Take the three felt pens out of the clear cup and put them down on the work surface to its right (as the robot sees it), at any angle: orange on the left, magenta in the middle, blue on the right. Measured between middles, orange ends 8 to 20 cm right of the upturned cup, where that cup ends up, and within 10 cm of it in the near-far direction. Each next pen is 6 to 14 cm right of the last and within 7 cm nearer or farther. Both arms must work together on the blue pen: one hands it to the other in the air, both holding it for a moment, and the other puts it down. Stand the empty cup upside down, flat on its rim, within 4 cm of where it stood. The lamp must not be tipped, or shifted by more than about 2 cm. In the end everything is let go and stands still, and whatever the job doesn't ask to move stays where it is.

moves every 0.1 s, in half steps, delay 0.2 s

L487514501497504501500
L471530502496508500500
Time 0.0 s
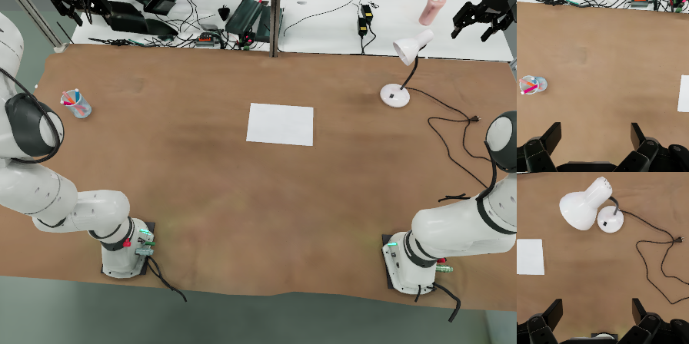C566 R659666433493600498600507493088e644626322 L374665452505599511600495499088e374623329

L435564503491516500500
L411588508490522502500
L397602509488526503500
L399602509487526505500
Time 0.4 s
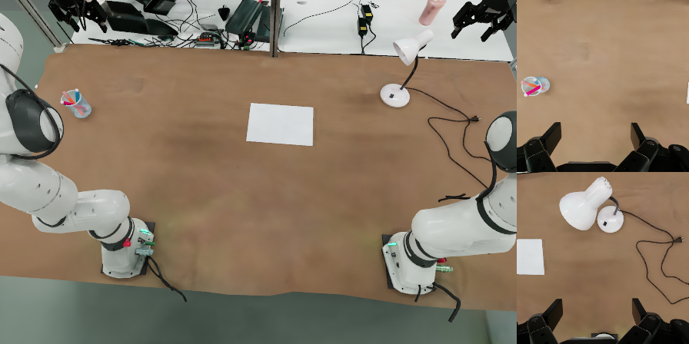C566 R659666433493600498600507493088e644626322 L365674452505600505599495491088e372624331

L400598508489526506482
L398598507489526506482
L398600507489526506466
L399598509489526506476
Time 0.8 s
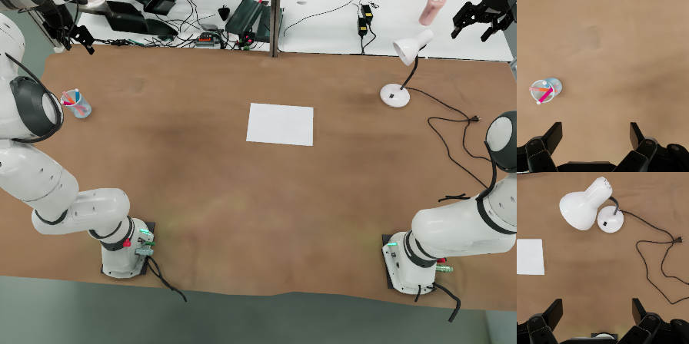C566 R659666433493600498600507493088e644626322 L343696453502600495596497472081e368627340

L398598511490526508466
L396596508490526508476
L397598509490528508483
L397598509490526508493
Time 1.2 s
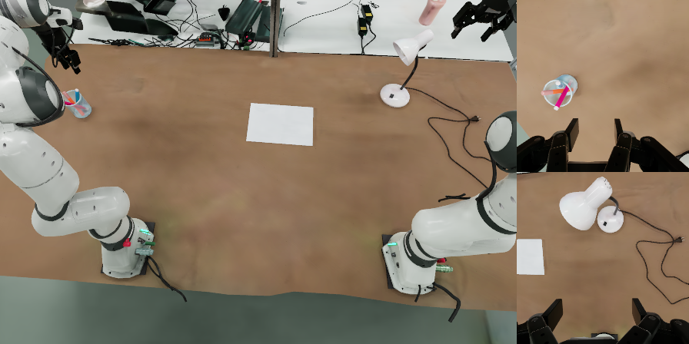C566 R659666433493600498600507493088e644626322 L322718454495599486589498454045e362633351

L397600510491526511500
L397600510491526511500
L417584509494520508500
L438568507495516506500
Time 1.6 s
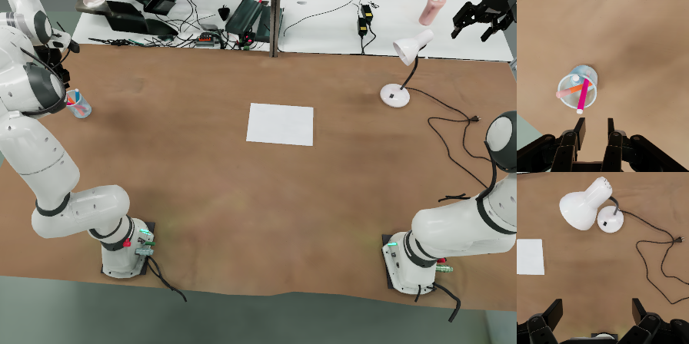C566 R659666433493600498600507493088e644626322 L300740455485597480578499438032e356641362

L472530505498508504500
L492510503
L499496502
L500498500
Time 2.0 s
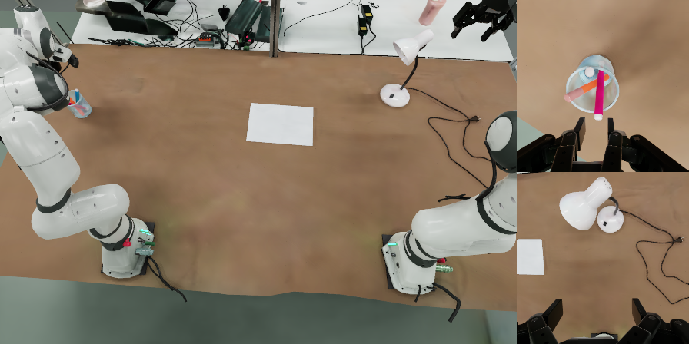C566 R659666433493600498600507493088e644626322 L290752456480596479572500431032e352648368

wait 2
L499504497500502500500
L496510494500504500500
L492526490500508500500
L489536486500510500500
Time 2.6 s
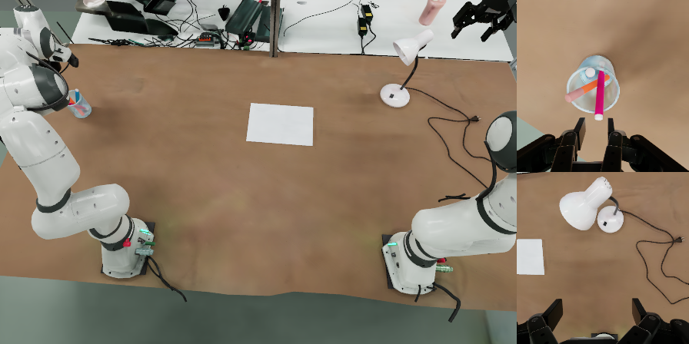C566 R659666433493600498600507493088e644626322 L290753456480596479572500431032e352648368

L489542486500506500500
L489542491
L491530496
L494520499
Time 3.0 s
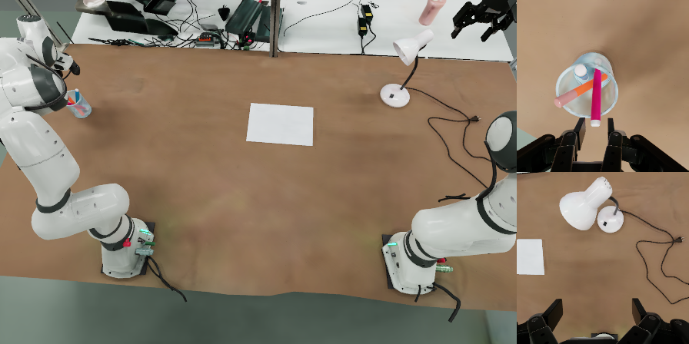C566 R659666433493600498600507493088e644626322 L288760453480596479569499428032e351648367

L497504501
hold
L497500501501502503471
L497500501501502503471
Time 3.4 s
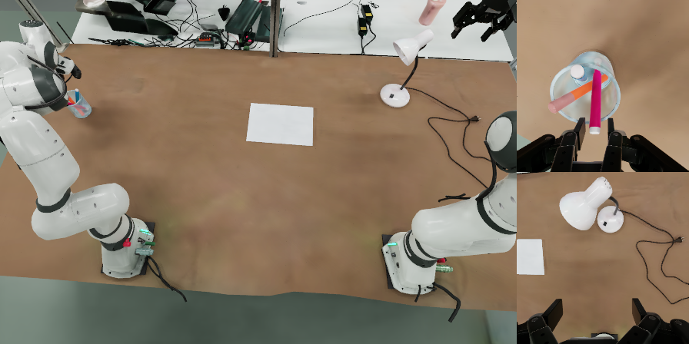C566 R659666433493600498600507493088e644626322 L287763453480596480569499427032e350649368

L500500500500500500473
L500498500500500500483
L500498500500500500491
L500500500500500500491
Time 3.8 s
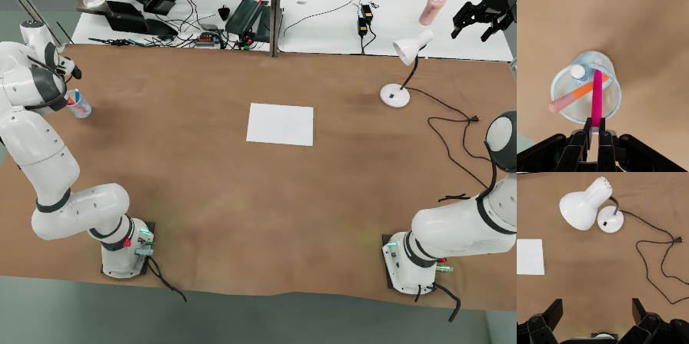C566 R659666433493600498600507493088e644626322 L287763453479596480568500427012e350649368

L500484500500500500491
L500468500
L501428498
L501404498
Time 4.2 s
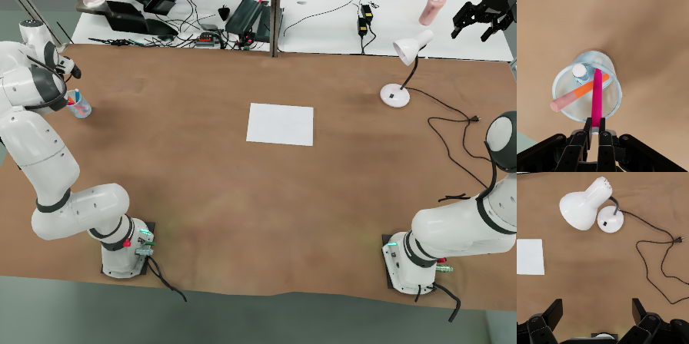C566 R659666433493600498600507493088e644626322 L287762453479596480569500427012e350648367

L503388499
L503392499
L502422501
L502448501
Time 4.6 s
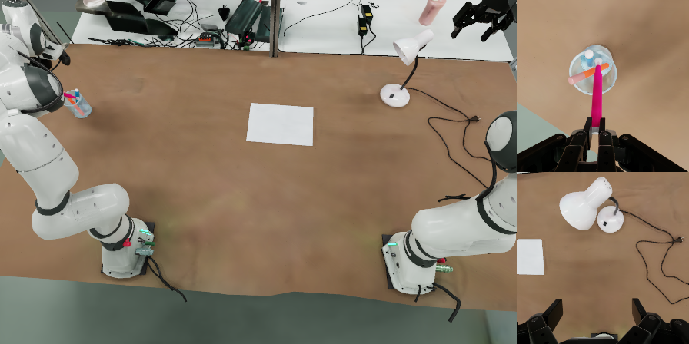C566 R659666433493600498600507493088e644626322 L287741453478596480568500427012e352643363

L501482503
hold
hold
hold
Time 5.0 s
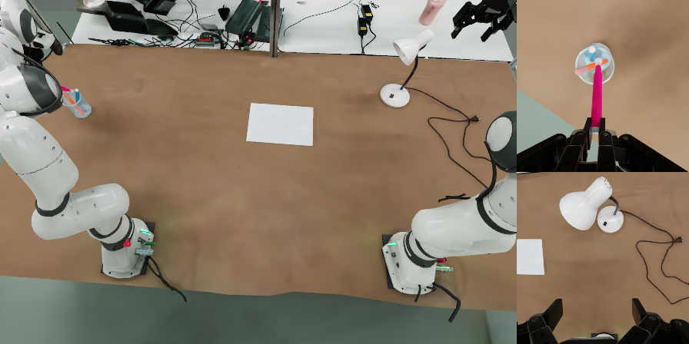C566 R659666433493600498600507493088e644626322 L287732453479596480569500427012e353641360

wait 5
L515510491504504495490
L531522485508508493490
L565544468516516483490
L590560455520522476490
L606572445524524471490
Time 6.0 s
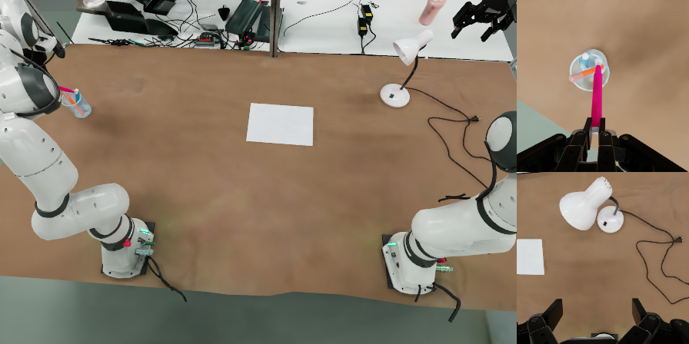C566 R659666433493600498600507493088e644626322 L292735451483597484565499424012e354638357

L606574445525524469490
L610574446521524468490
L610572446519524467490
L610570451517526466490
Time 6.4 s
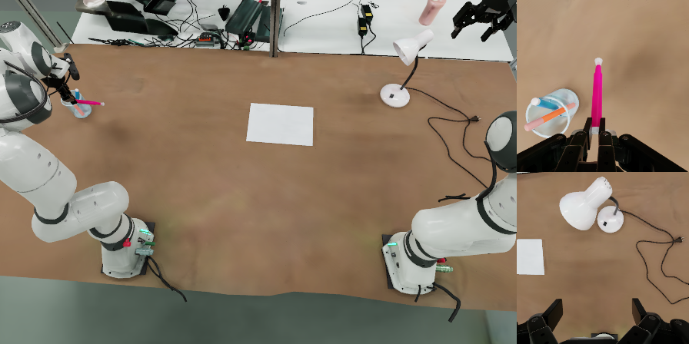C566 R659666433493600498600507493088e644626322 L313750441503600501550499414012e358630344

L608570450518526464490
L606570449516524464490
L606570449514524465490
L608574450511524466490
